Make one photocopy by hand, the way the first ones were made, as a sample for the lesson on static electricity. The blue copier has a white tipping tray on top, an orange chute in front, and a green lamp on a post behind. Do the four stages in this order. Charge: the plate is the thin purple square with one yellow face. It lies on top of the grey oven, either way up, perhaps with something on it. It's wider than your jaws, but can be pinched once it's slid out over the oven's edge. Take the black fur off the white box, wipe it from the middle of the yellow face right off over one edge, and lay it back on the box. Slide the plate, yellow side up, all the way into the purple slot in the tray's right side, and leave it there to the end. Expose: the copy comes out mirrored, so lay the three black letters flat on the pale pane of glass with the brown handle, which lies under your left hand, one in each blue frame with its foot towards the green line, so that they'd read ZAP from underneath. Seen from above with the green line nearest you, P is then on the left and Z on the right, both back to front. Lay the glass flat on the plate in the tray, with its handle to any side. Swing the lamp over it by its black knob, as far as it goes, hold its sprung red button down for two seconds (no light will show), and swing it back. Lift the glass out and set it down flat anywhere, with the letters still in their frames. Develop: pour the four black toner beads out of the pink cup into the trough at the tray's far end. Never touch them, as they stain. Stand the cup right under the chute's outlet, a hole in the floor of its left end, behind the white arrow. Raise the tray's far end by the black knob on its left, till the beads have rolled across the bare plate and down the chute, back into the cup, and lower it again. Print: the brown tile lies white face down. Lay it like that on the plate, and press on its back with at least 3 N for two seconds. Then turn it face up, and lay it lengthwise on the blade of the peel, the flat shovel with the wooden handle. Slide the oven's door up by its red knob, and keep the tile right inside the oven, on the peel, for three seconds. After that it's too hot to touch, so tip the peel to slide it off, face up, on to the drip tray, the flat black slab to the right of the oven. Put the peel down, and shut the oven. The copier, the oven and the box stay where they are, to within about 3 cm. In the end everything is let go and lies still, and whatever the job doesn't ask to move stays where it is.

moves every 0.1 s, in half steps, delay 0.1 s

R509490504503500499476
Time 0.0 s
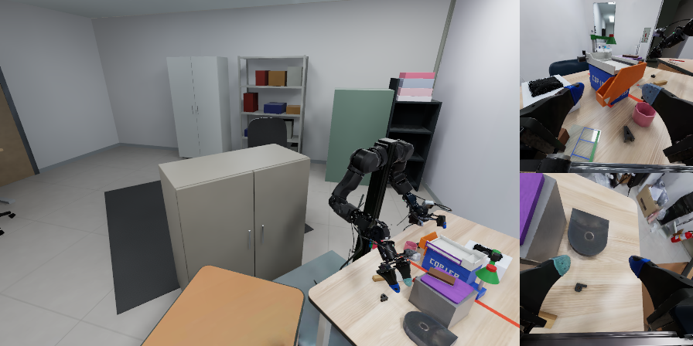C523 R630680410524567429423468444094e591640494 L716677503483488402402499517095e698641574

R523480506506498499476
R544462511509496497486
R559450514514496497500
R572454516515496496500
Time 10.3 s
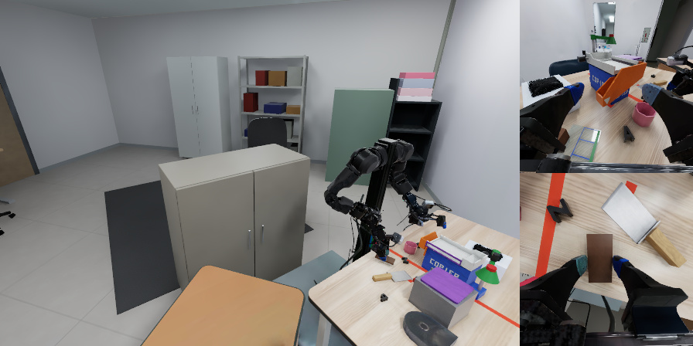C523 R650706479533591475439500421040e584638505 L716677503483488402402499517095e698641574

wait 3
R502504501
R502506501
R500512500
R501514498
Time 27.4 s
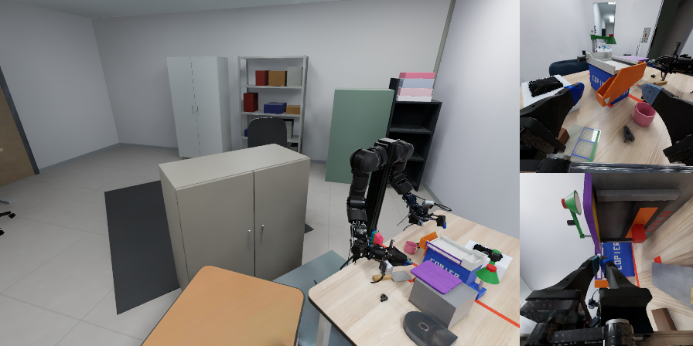C523 R660682447592501462501600503000e618648510 L716677503483488402402499517095e698641574

R501490491
R501490491
R501490491
R501488488496500499528
R502488487493500500528
R501486481493500500518
R500484478493498500500
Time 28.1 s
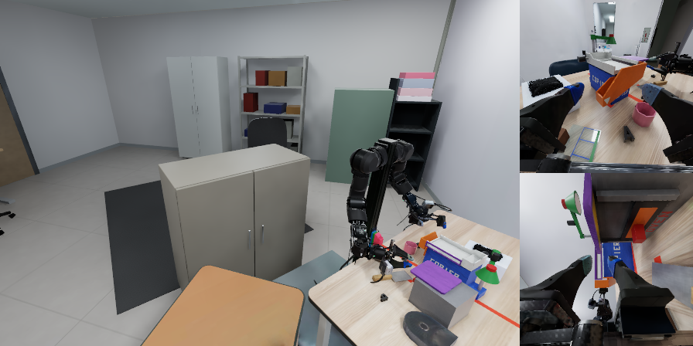C523 R660682447592501461501600503027e618648510 L716677503483488402402499517095e698641574

R507484473493498500500
R512486472493500500500
R515488474493500500500
R512490476494500498500
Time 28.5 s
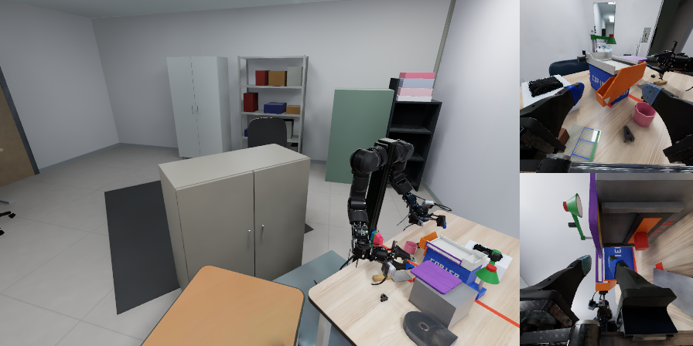C523 R661681444593501463500600502027e618648507 L716677503483488402402499517095e698641574

R510490478494500498500
R510488478493500500500e517498483
R512488476493502500500e519498484
R507484476494504498500
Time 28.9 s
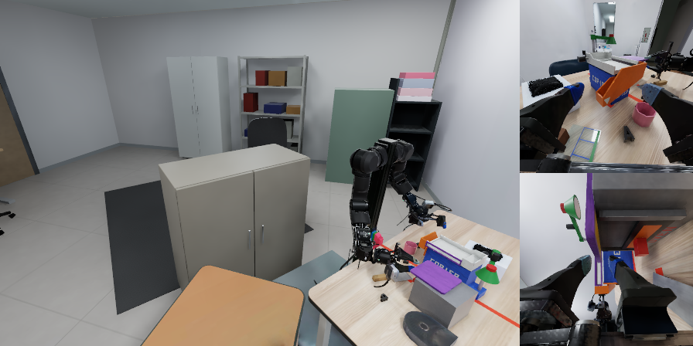C523 R662681440593501463500600502027e619648504 L716677503483488402402499517095e698641574

R508490488
R504490491493502500500
R502488490493502500500
R502488490494500498500
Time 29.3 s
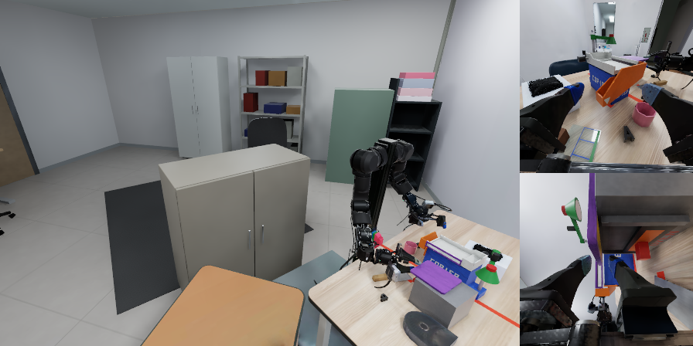C523 R663681440593501463500600502027e620648503 L716677503483488402402499517095e698641574

R502490490
R502490490493502500500
R502488490493502500500
R501488491493502500500
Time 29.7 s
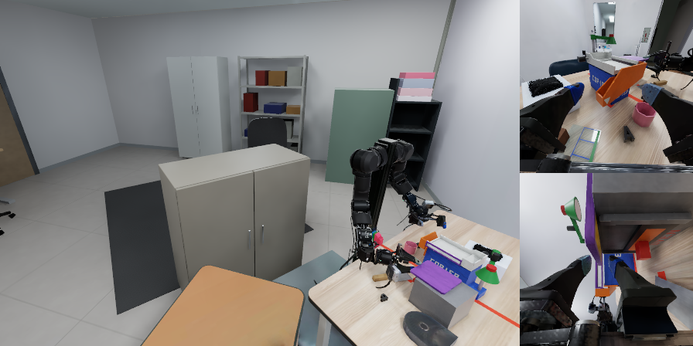C523 R663682440593501463500600503027e620648503 L716677503483488402402499517095e698641574

R500488490493502500500
R501488488
R500488490
R500490490
R501490491
R501490491
R500488490
R501490491496500499473
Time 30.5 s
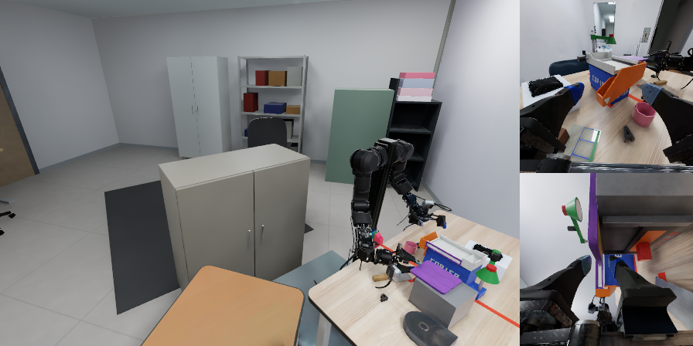C523 R663681440593500463500600502027e620648503 L716677503483488402402499517095e698641574

R501490491496500499473
R501490491494502501486
R501492491494502501492
R501492491496502499493
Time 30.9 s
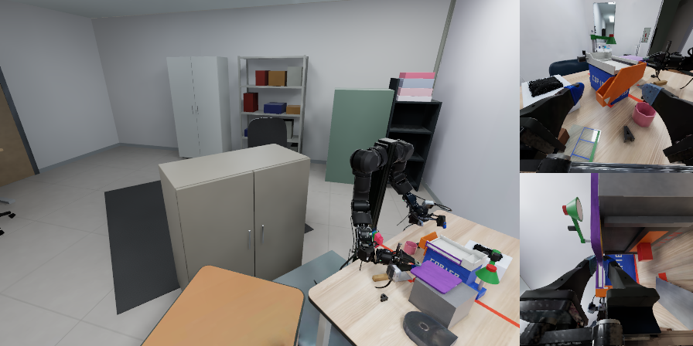C523 R663681440593500463500600501008e620648503 L716677503483488402402499517095e698641574

R501492491496502499493
R501492491
R501492491
R500492490
R500492490
R500494493
R502494494
R500494493
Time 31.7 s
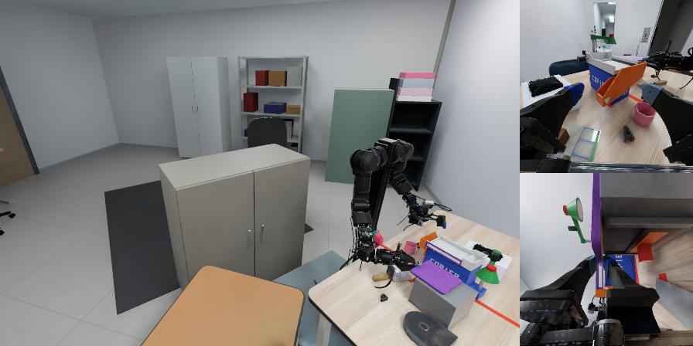C523 R663681440593500463500600501008e620648503 L716677503483488402402499517094e698641574

R501494496
R501494496
R501496496
R501496496
R501494496
R501494496
R501496496
R501496496
R501490496 L508498496504496501500
R501486496 L513498492509494501500
R501470496494500501493 L524490487515488503500
